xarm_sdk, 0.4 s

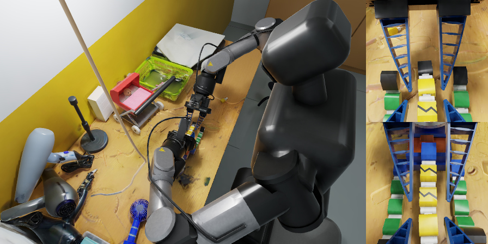R 340 -63 53, -6 71 -70, 100 9 1, 31. L 339 -22 57, 4 -89 -45, -100 -5 0, 34. Camera 118 469 866, 27 -53 -81, -89 -45 0
right.set_servo_cartesian([340.1, -63.4, 53.0, 179.5, -45.2, 95.7])
right.set_gripper_position(264)
left.set_servo_cartesian([338.6, -22.3, 57.0, 179.9, -63.0, -87.2])
left.set_gripper_position(283)

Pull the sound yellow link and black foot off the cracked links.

right.set_servo_cartesian([341.0, -62.8, 46.5, 178.9, -45.4, 96.7])
right.set_gripper_position(269)
left.set_servo_cartesian([337.9, -21.2, 50.2, 179.8, -63.0, -87.2])
left.set_gripper_position(286)
